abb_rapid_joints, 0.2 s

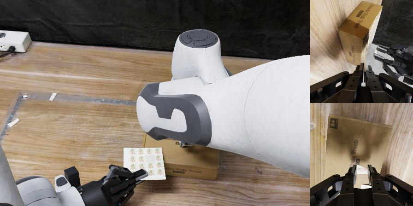R joints 25 24 -5 -114 2 138 55, 575 -41 121, 1 -1 -100, -99 -15 -1, 21. L joints 13 21 -15 -152 -129 111 24, 467 61 99, 62 -76 -21, 38 5 92, 2. Camera 126 -1 804, 63 5 -77, 10 -100 1
T_ROB_R: MoveAbsJ [24.9,23.6,-5.2,-114.0,2.2,137.6,54.9], vmax, fine, tool0;
T_ROB_R: g_MoveTo 21.2;
T_ROB_L: MoveAbsJ [12.9,21.5,-14.8,-152.1,-129.2,111.2,23.6], vmax, fine, tool0;
T_ROB_L: g_MoveTo 2.1;

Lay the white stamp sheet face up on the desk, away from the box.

T_ROB_R: MoveAbsJ [24.3,24.2,-5.1,-113.3,2.6,137.5,54.1], vmax, fine, tool0;
T_ROB_R: g_MoveTo 0.0;
T_ROB_L: MoveAbsJ [15.9,20.0,-12.1,-153.0,-122.2,110.3,19.3], vmax, fine, tool0;
T_ROB_L: g_MoveTo 0.0;
